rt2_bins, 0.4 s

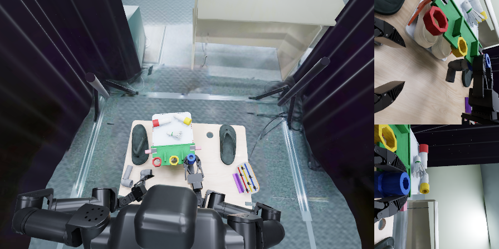R 364 -65 192, 98 21 3, 21 -98 0, 43. L 233 125 98, 55 -58 -60, -80 -56 -19, 67. Camera 58 -46 1233, 44 1 -90, 5 -100 1

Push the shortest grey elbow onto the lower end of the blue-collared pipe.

0 128 128 128 128 128 122 255 124 135 127 134 131 124 70
